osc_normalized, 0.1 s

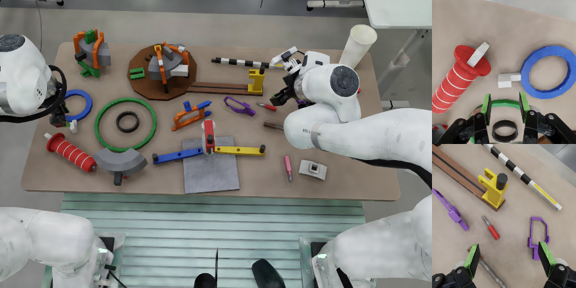R 485 -217 133, 52 19 -83, 60 -78 20, 82. L 386 472 90, 0 0 -100, 97 24 0, 47. Camera -150 0 1036, 44 0 -90, 2 -100 1

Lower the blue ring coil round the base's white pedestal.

[0.000, 0.000, 0.000, 0.000, 0.000, 0.000, -0.99, -0.001, -0.002, -0.078, 0.000, 0.000, 0.000, -0.28]
